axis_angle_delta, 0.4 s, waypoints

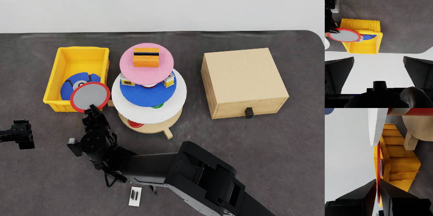R 395 203 87, 94 33 -13, -12 -5 -99, 4. L 257 340 233, 70 6 -71, -9 100 0, 84. Camera 6 -3 734, 51 0 -86, -1 -100 -1

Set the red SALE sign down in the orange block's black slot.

right position: 2.0 -2.9 13.7; rotation: 0.47 0.58 0.66 18.2; gripper: 0.0
left position: 0.0 0.0 0.0; rotation: -0.25 -0.42 -0.87 0.1; gripper: 8.4
